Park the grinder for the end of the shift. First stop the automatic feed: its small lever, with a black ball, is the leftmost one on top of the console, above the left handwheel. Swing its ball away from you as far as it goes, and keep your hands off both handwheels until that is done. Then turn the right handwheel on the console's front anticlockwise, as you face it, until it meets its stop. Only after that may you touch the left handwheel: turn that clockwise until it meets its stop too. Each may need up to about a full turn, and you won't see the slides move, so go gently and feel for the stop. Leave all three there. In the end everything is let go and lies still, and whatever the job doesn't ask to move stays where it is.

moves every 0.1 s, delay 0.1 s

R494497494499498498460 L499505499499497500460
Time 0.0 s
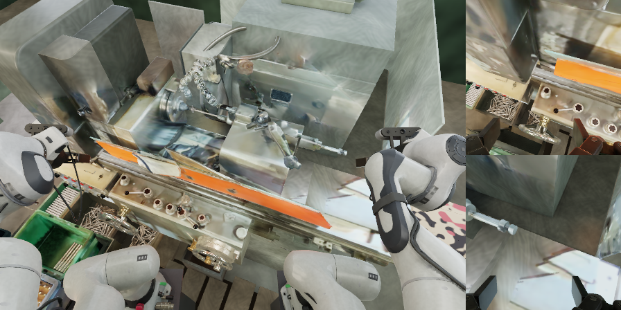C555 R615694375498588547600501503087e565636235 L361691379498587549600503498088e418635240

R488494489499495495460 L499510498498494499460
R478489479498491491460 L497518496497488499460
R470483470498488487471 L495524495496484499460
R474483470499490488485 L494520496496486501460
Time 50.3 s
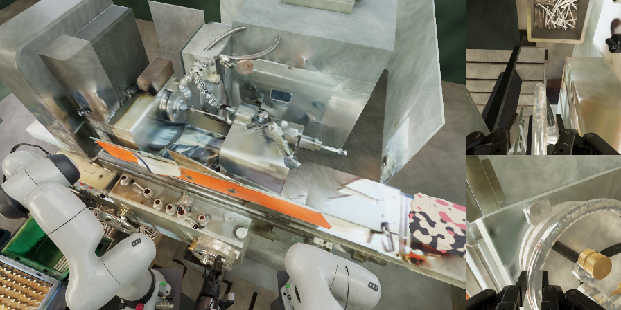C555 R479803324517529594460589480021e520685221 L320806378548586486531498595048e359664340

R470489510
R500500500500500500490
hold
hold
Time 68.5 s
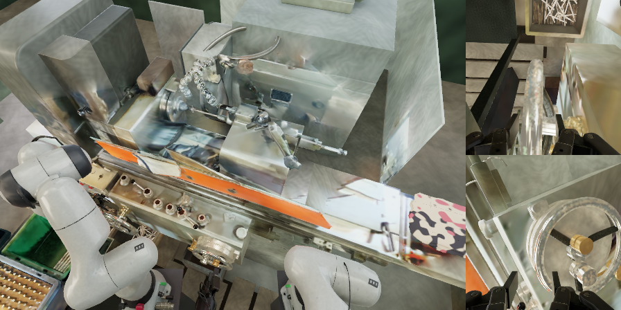C555 R476797309516529595455587481044e526679218 L337808374544589488530498595048e371654343

L486494500
L486493500
L486493500
L487494500
L490494500
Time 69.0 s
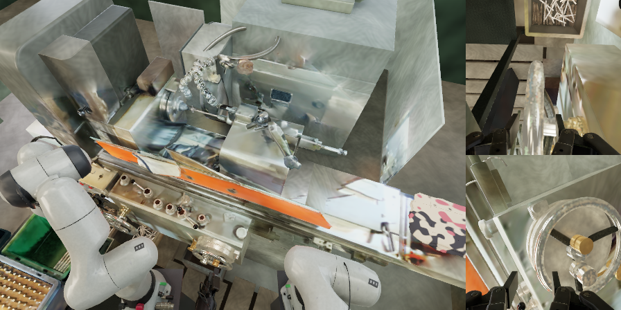C555 R476797309516529595455587481044e526679218 L335808374544589489531497595048e370654343

L494495500
L499496500
L502497500
L503498500
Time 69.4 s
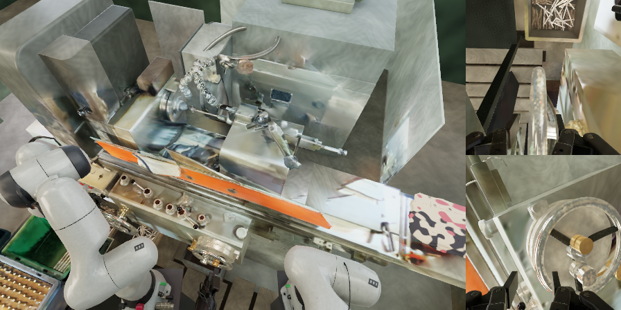C555 R476797309516529595455587481044e526679218 L332807374543590490531496595048e370654343

L503498500
L503498500
L503498500
L502499499
hold
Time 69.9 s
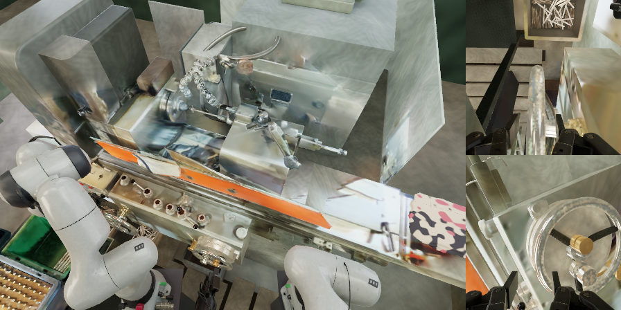C555 R476797309516529595455587481044e526679218 L333806375543590490531496595048e370654343

hold
hold
hold
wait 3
L500500500500500501471
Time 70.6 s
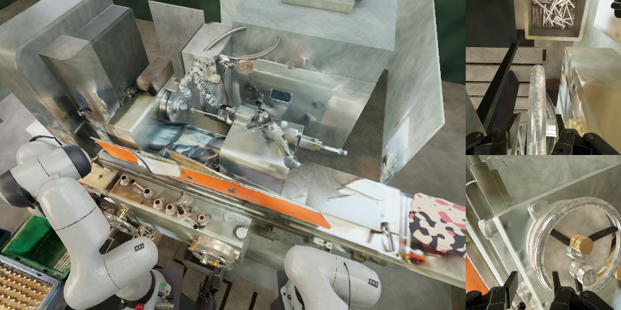C555 R476797309516529595455587481044e526679218 L333806374543590490531496595048e371654343

L500500500500500501471
L500500501500500501471
L499500501500500501488
L499500500500500501495
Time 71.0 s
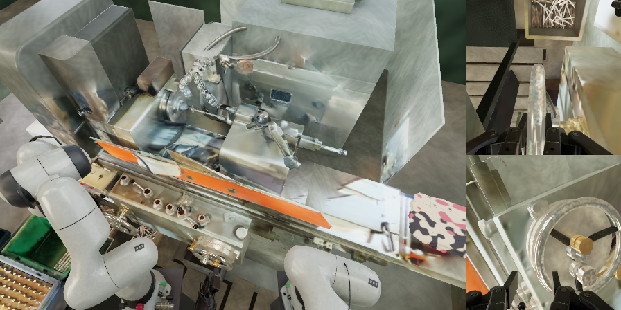C555 R476797309516529595455587481044e526679218 L333806374543589490531496595023e371654343

L499500500500500501495
L499500500500500501495
hold
hold
hold
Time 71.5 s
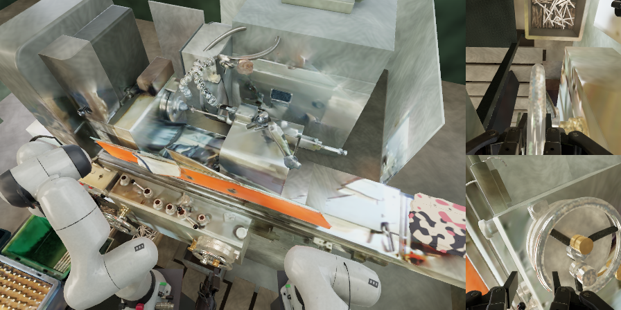C555 R476797309516529595455587481044e526679218 L334806374543590490531496595023e371653343

hold
L501497500
L503494499
L504490498500500502490
L506487498
L508484497500500502490
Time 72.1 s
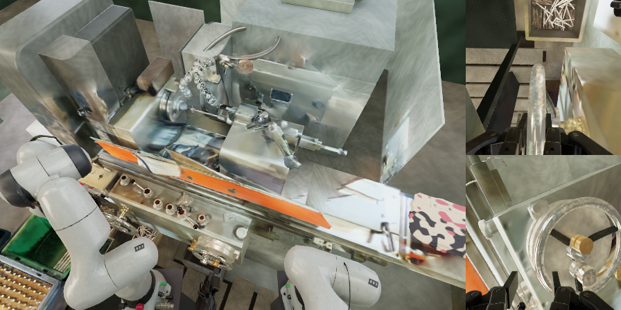C555 R476797309516529595455587481044e526679218 L334806374542590490531496595023e372652342

L507485497
L509484497501500501490
L510484496501500501490
L511483496501500502490
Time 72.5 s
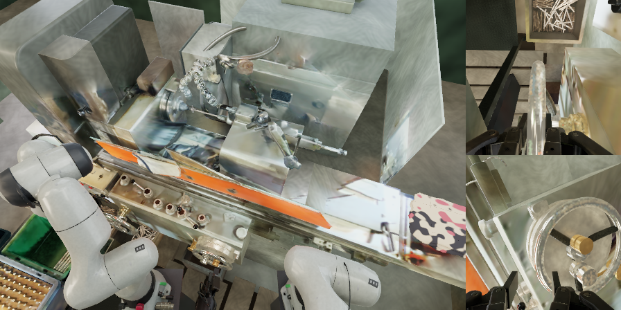C555 R476797309516529595455587481044e526679218 L335804374539592490532496595023e374650342

L513482496501500502490
L514482495502500502490
L512484496
L513484496501500501490
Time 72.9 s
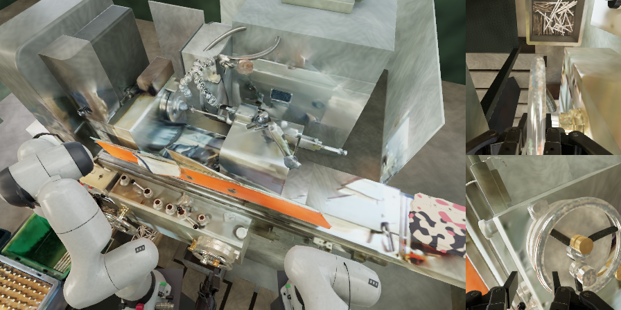C555 R476797309516529595455587481044e526679218 L337802373535593492533496594023e377646340

L513485495501500502490
L514485495
L515485495501500502490
L516485494501500502490
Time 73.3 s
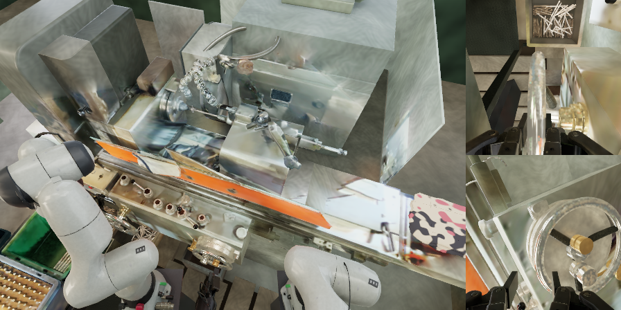C555 R476797309516529595455587481044e526679218 L340800372532594493533496594023e379643338

L514486495
L515487495501500501490
L515487495501500501490
L516488495501500502490
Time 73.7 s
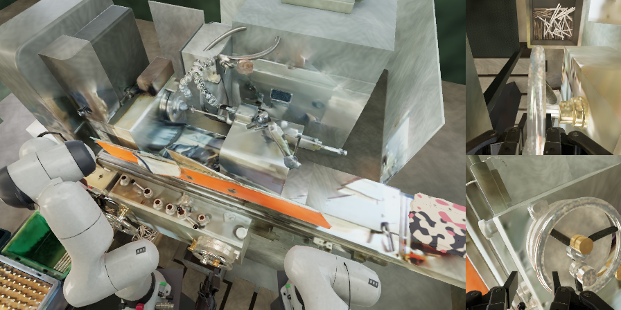C555 R476797309516529595455587481044e526679218 L342799371528596493534496594023e382640336

L517488494501500502490
L519487494501500502490
L516488495
L517489494501499500490
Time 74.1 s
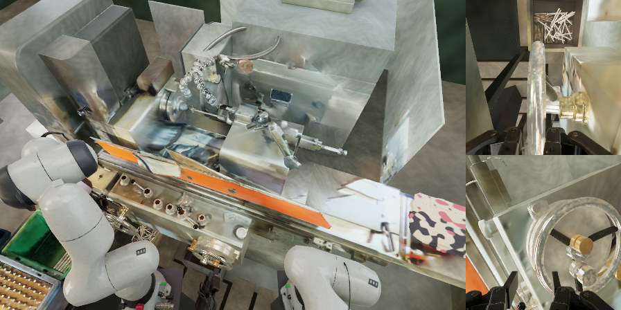C555 R476797309516529595455587481044e526679218 L345798370524597494535497594023e385637335

L517490494501499500490
L518490494501499501490
L519491494501499501490
L521491493501500501490
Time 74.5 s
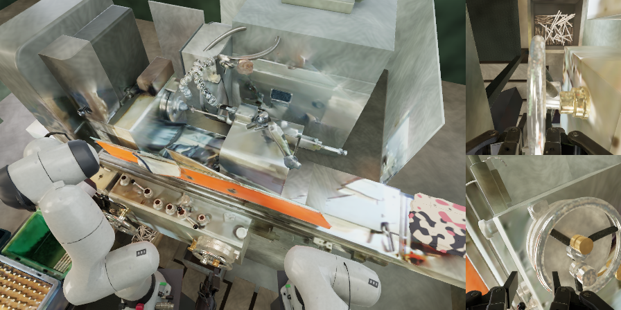C555 R476797309516529595455587481044e526679218 L348797369521598495535497594023e387635333

L518491494
L519492494501499499490
L519493494501499500490
L520493494
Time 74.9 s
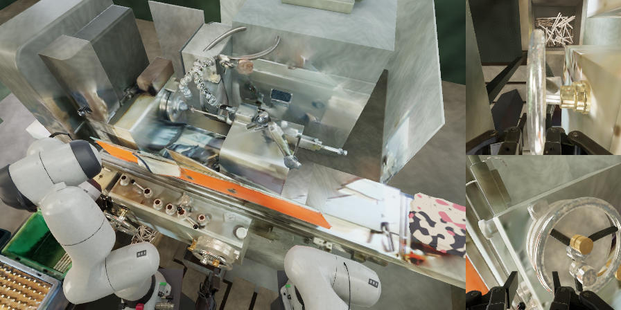C555 R476797309516529595455587481044e526679218 L351797368517598496536498593023e390634332

L522494493501499500490
L524494492501499500490
L521494493
L521495493501499499490
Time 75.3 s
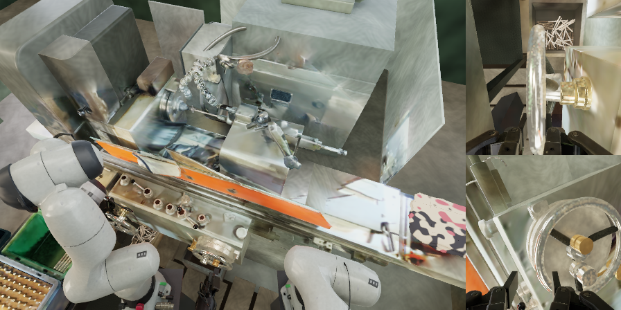C555 R476797309516529595455587481044e526679218 L353797367514599497536498593023e391633332

L520495494
L520495494501499499490
L520496494
L521496493501499499490
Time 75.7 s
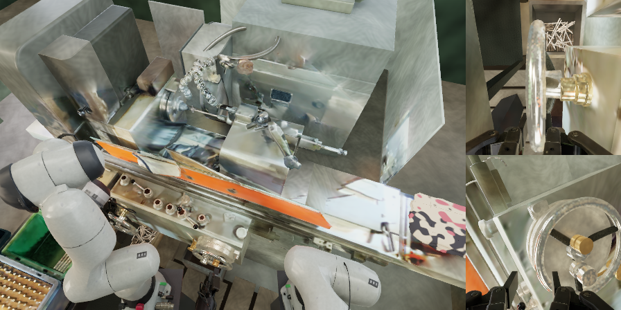C555 R476797309516529595455587481044e526679218 L355797366511599497536498593023e392632331

L522497493
L522498493500500498490
L523498493500500498490
L522498493
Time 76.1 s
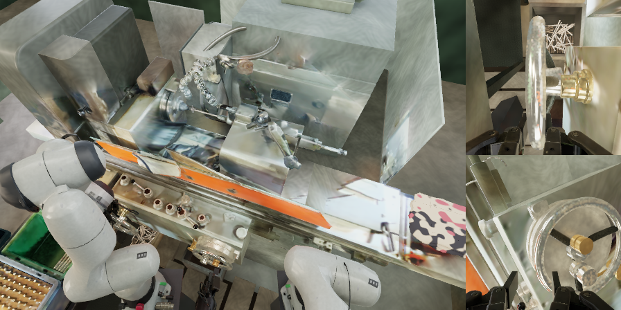C555 R476797309516529595455587481044e526679218 L357798365509600498536498593023e393632331

L523499493500500498490
L523500493500499498490
L524500493500499498490
L524501493500500498490
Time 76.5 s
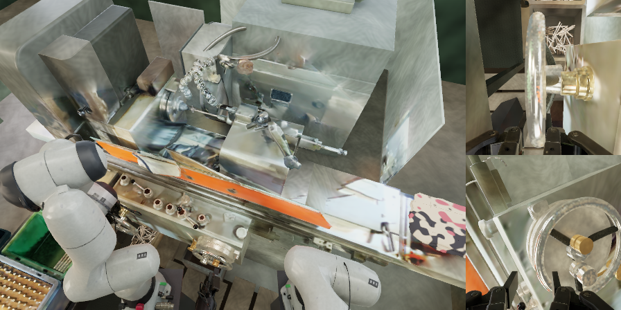C555 R476797309516529595455587481044e526679218 L358798365506600499536499593023e394632331

L524501493500500498490
L524502493500500498490
L524503492
L525504492500500498490
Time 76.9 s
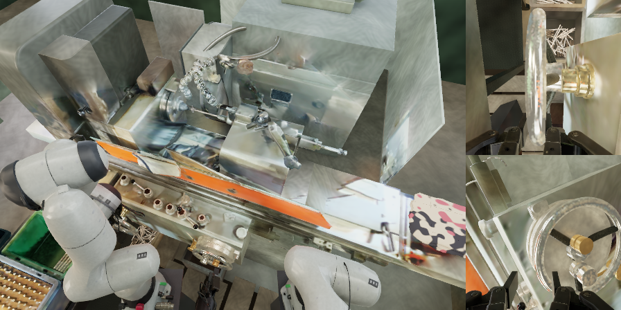C555 R476797309516529595455587481044e526679218 L360799364504600500535499594023e395632332

L525505492
L525506492500501498490
L524506492499501497490
L524507493499501497490
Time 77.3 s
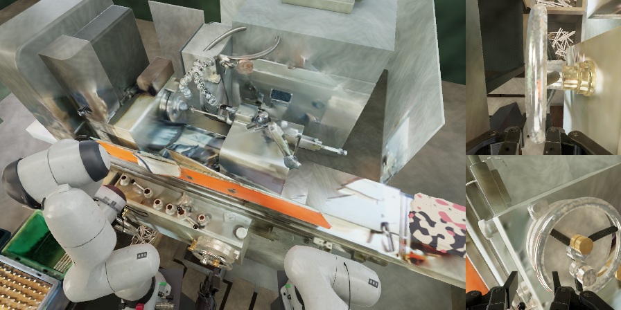C555 R476797309516529595455587481044e526679218 L362800363500600501534499594023e395632333

L524508493499501497490
L524509492499501497490
L525510492499501497490
L525511492499502496490
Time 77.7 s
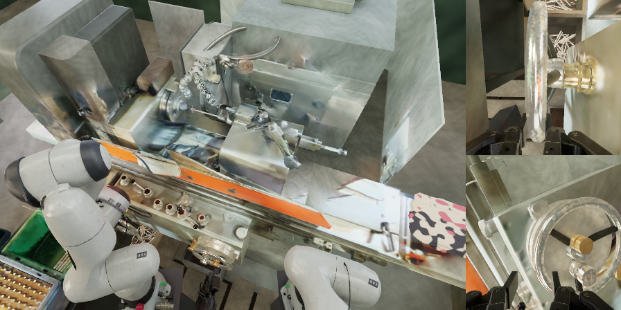C555 R476797309516529595455587481044e526679218 L363801363497600502534499594023e395633334

L525512492499502496490
L525513493499502496490
L524514493499501497490
L524514493499501497490
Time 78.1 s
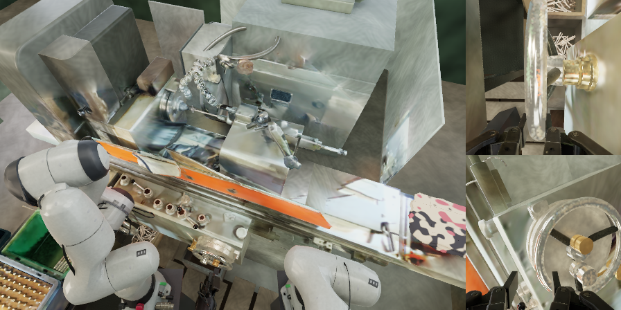C555 R476797309516529595455587481044e526679218 L364802362495600503534499594023e393634335

L524515493499501496490
L524517493498501496490
L524517493498501496490e484513509
L523518493498501496490
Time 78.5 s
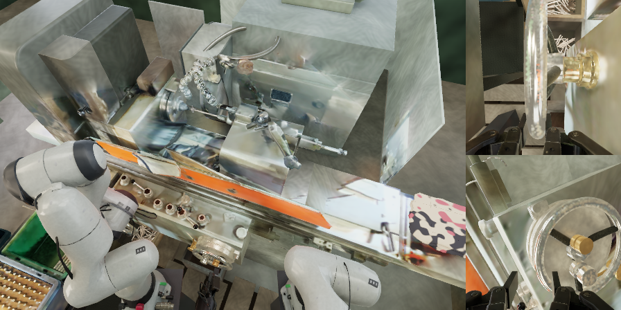C555 R476797309516529595455587481044e526679218 L366803362492600504534499594023e391636336

L523519493498501497490
L523520493499501496490
L523520493499501496490
L521519494498500495490
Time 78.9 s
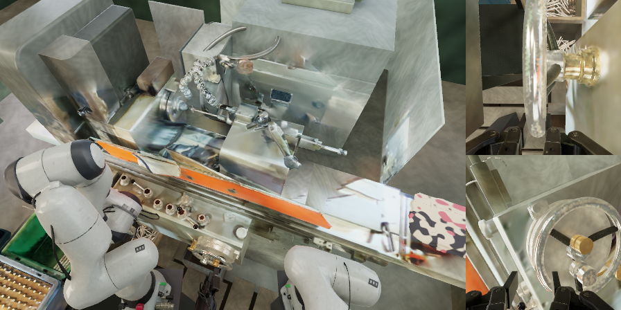C555 R476797309516529595455587481044e526679218 L367804361490599504535499594023e389638337

L520517494498500495490
L518515495498500494490e486511506
L517514495498500494490
L517514495498500494490
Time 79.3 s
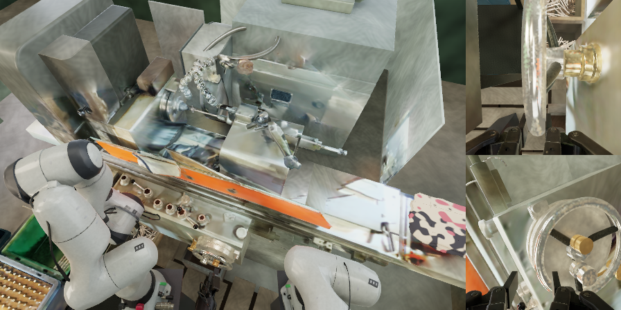C555 R476797309516529595455587481044e526679218 L368805361489599505535500594023e387639338

L517514495498500494490
L517514495498500494490
L517514495498500494490
L519516494498500495490
L522518494498500495490
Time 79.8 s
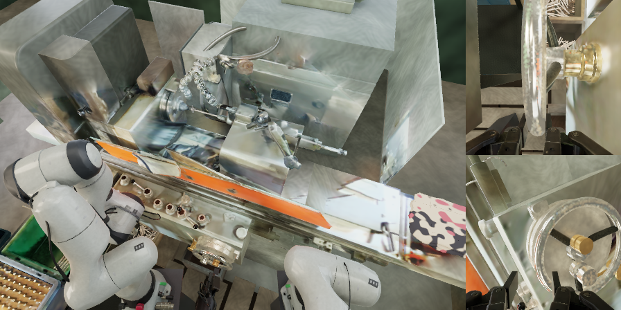C555 R476797309516529595455587481044e526679218 L368806361489599505535500594023e386639338

L524520493499500496490
L526521492499500496490
L525520492499500495490
L527521492498499493490
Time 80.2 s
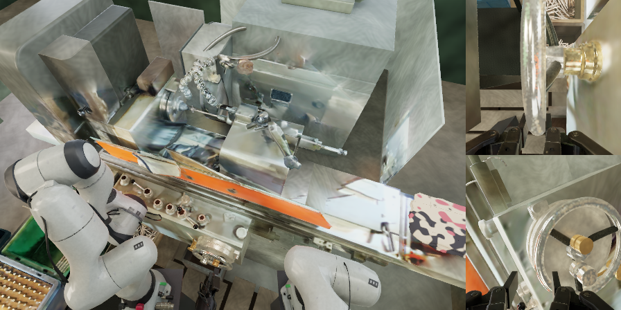C555 R476797309516529595455587481044e526679218 L369807360486599506536500593023e384642340

L528521492498499493490
L527520492498499492490
L529521491498499492490
L531522490498499492490
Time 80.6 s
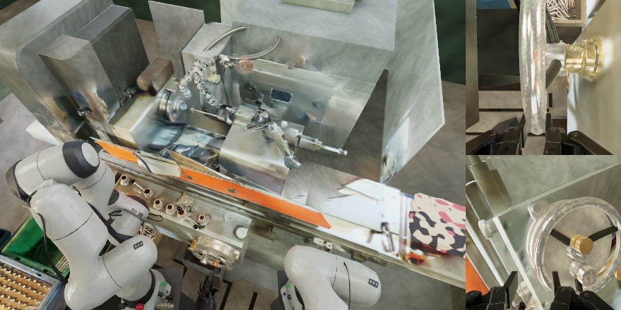C555 R476797309516529595455587481044e526679218 L370808360485599506536500593023e382644341

L531522490498499492490
L530521491498499491490
L530520491498499491490
L529518491498499491490
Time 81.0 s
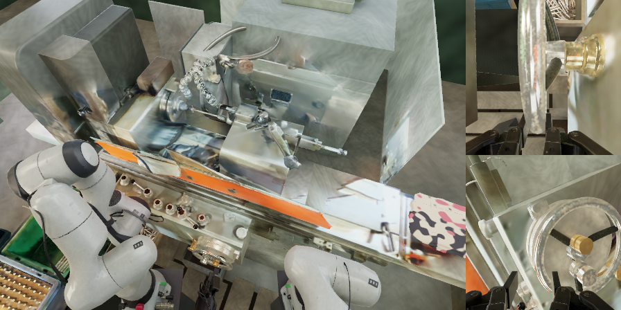C555 R476797309516529595455587481044e526679218 L370809360484599506536500593023e381645342

L528517491498499491490e490509503
L528517491498499491490
L527516492498499491490
L527516492498499491490
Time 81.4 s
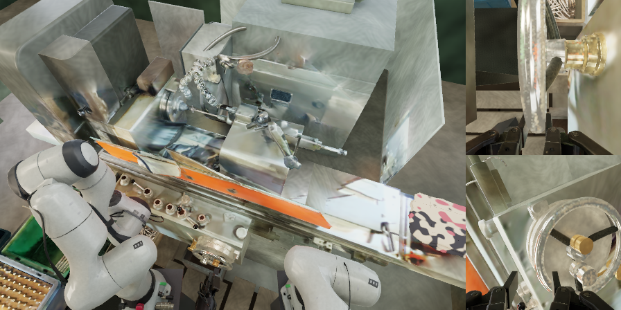C555 R476797309516529595455587481044e526679218 L371809360484599506535500594023e381646342

L527515492498500491490
L527515492498500491490
L520510494498500492525
L513505496498500492525
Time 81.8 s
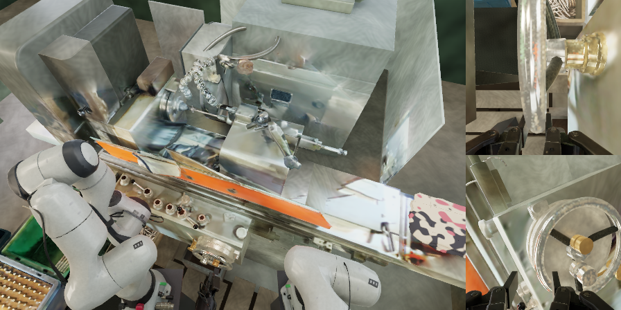C555 R476797309516529595455587481044e526679218 L371810360484599506535500594023e381646342

L511496497498500493525
L505484502500500495515
L499468510500501493500
L497456513500501490500
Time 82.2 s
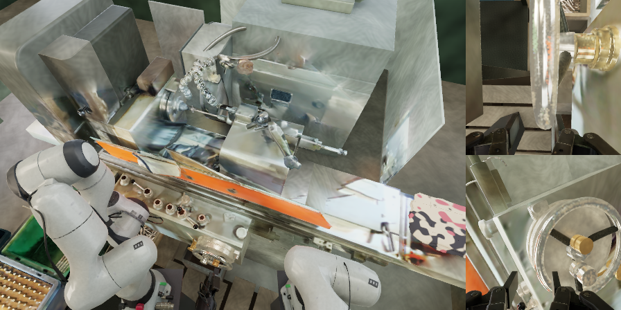C555 R476797309516529595455587481044e526679218 L371810357488599502534502594048e383643341

L485449519499501485500
L474444523499501483500e554452451
L468453524499501481500e525468459
L461463522497501480500e501483471
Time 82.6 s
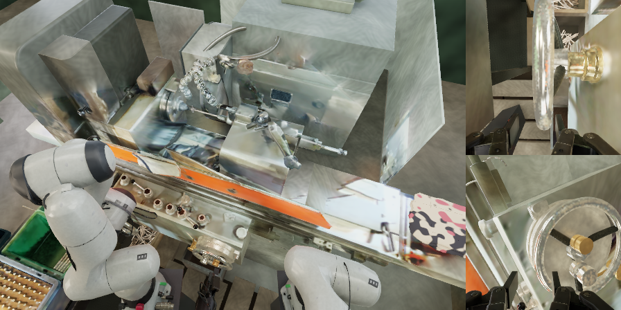C555 R476797309516529595455587481044e526679218 L366799360498600501535500594048e398632333

L456473519497500483500
L452487519497500486500
L453498520495501487500
L453506518495503487500
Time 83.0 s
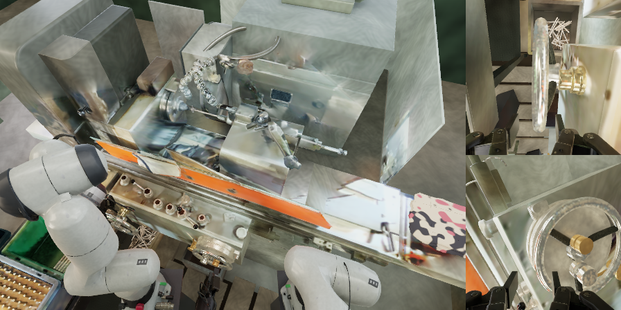C555 R476797309516529595455587481044e526679218 L355789365515599501532494595048e397628325

L448515516493503487500
L445523514493503487500
L447527513493503488500
L450534513493503487500
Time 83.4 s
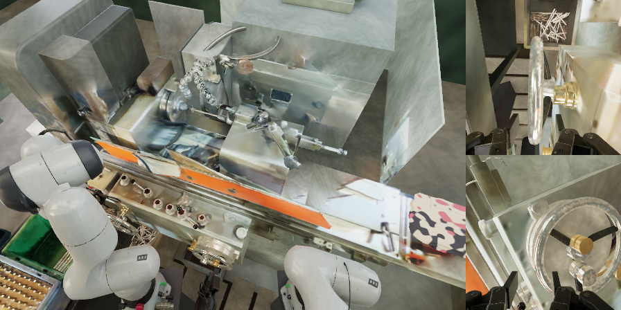C555 R476797309516529595455587481044e526679218 L344789370527596498530493595048e391633332

L455538514493503487500
L461539515494503487500
L469540513495503488500
L477538511495503489500
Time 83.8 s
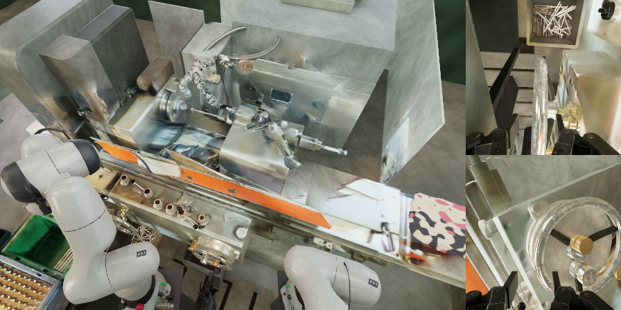C555 R476797309516529595455587481044e526679218 L332796373537593493529496596048e381645342

L484534508496503490500
L489525507498503492500
L495520505499502494500
L500516503499502495500
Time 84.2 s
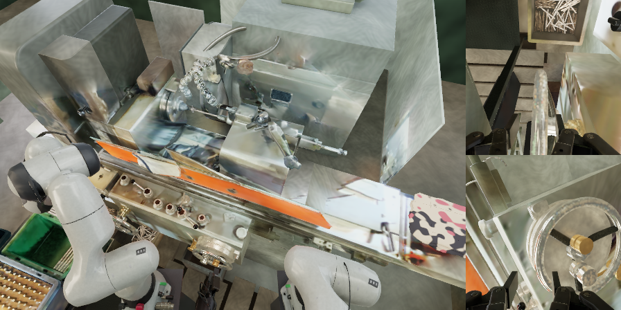C555 R476797309516529595455587481044e526679218 L328804375542590489529498596048e375655347

L504514501500502495500
L506513501500501495500
L506513500500501495500
L507514499500501496500
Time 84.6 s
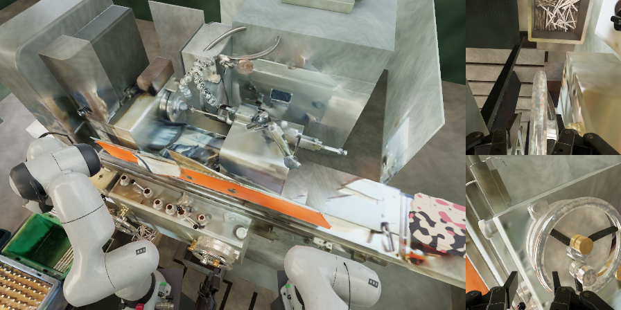C555 R476797309516529595455587481044e526679218 L329806375543589488530498595048e374657348

L507513499500501496500
L506512499501501496500
L504511500501500497500
L503509500501500497500
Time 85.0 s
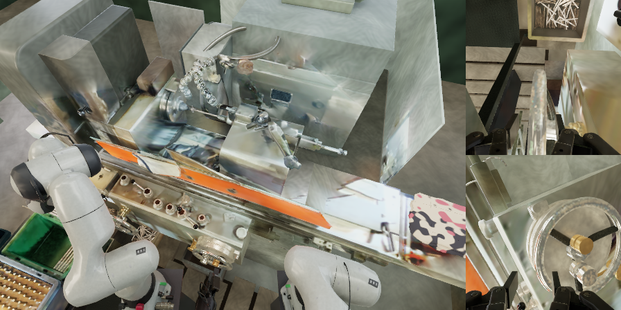C555 R476797309516529595455587481044e526679218 L331807375544589487530499595048e374658349

L502509500501500497500
L502509500501500497500
L502509500501500497500
L501508501
L499506501
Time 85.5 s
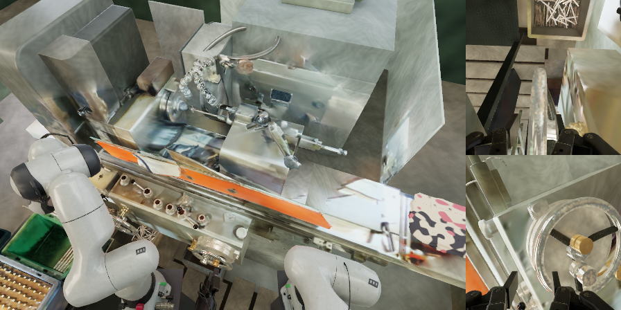C555 R476797309516529595455587481044e526679218 L332808374545588487530498595048e374658349

L498503503
L497501504
L498499504
L500499502
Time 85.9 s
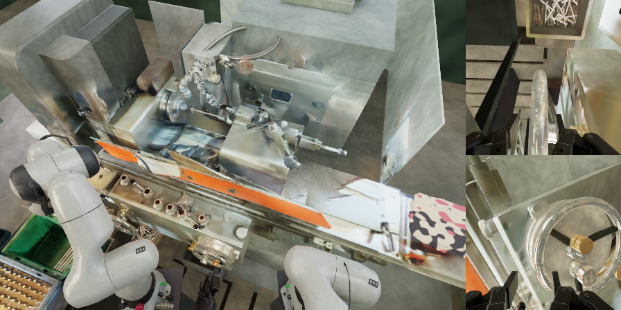C555 R476797309516529595455587481044e526679218 L331809375546588488530497595048e372660348

hold
hold
hold
hold
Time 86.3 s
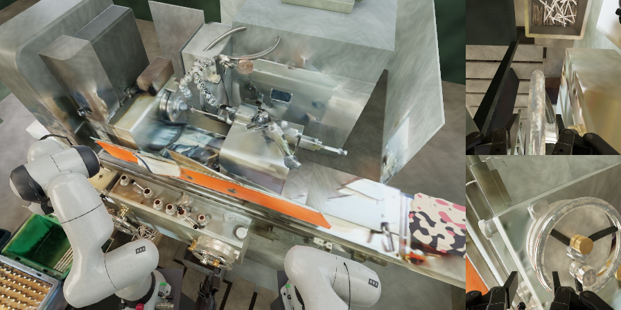C555 R476797309516529595455587481044e526679218 L331809375546588488530497595048e372660349

L500499499500500500471
L500499499500500500471
L500499499500500500472
L500499499500500500487
